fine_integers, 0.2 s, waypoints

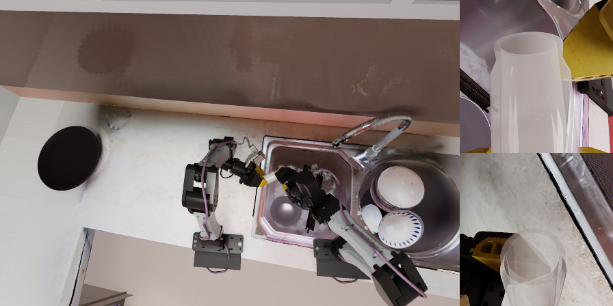R 231 -12 322, 48 61 -63, -51 -39 -77, 64. L 237 52 298, -30 -88 -36, -64 -10 77, 37. Camera 2 -2 1373, 30 17 -94, 6 -99 -16
23083,-1248,32218,-20793,9037,-2667,6417,23713,5178,29757,17371,-8808,1817,3684

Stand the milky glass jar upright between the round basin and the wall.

24180,-259,31857,-20562,9007,-2801,6548,23713,5178,29757,17371,-8808,1817,2998
